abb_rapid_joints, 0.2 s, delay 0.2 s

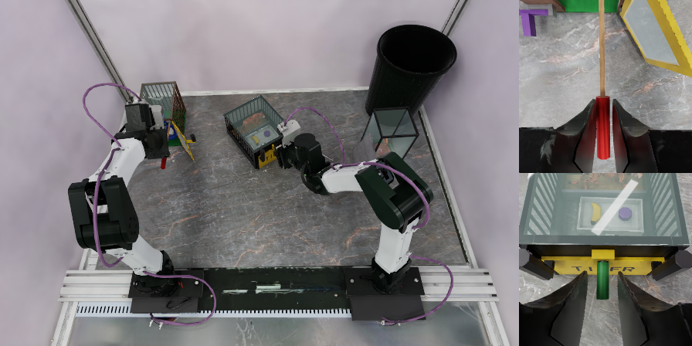R joints 35 107 49 37 2 0, 407 -28 94, 79 51 -35, 55 -84 1, 29. L joints 6 92 64 -25 2 2, 391 345 120, 60 4 -80, 7 -100 0, 14. Camera -176 1 949, 50 4 -86, 0 -100 -4
T_ROB_R: MoveAbsJ [34.6,107.4,48.8,37.3,1.5,0.0], vmax, fine, tool0;
T_ROB_R: g_MoveTo 29.2;
T_ROB_L: MoveAbsJ [6.3,92.3,64.4,-25.4,1.8,1.8], vmax, fine, tool0;
T_ROB_L: g_MoveTo 13.8;

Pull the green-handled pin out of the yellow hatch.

T_ROB_R: MoveAbsJ [34.4,107.5,48.7,37.6,1.2,0.4], vmax, fine, tool0;
T_ROB_R: g_MoveTo 29.9;
T_ROB_L: MoveAbsJ [7.5,79.8,52.7,-27.0,2.9,3.1], vmax, fine, tool0;
T_ROB_L: g_MoveTo 0.0;
